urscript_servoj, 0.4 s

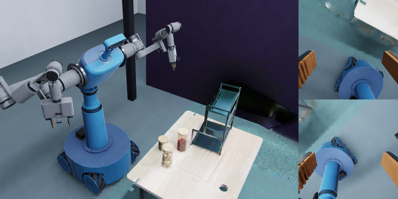R joints 83 14 -109 -60 -128 -98, 365 -487 401, -8 -1 -100, -62 -78 6, 68. L joints -76 0 -111 81 -112 128, 424 489 340, 22 1 -98, 48 -87 10, 68. Base. Camera 1335 -1026 1249, -50 66 -56, 80 60 0
servoj([1.4415, 0.2507, -1.8960, -1.0532, -2.2400, -1.7129]) # right
rq_move(0) # right
servoj([-1.3313, -0.0024, -1.9418, 1.4198, -1.9568, 2.2368]) # left
rq_move(0) # left
set_base([0.000, 0.000, 0.0000])

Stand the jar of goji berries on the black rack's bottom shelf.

set_base([0.020, -0.003, -0.0127])
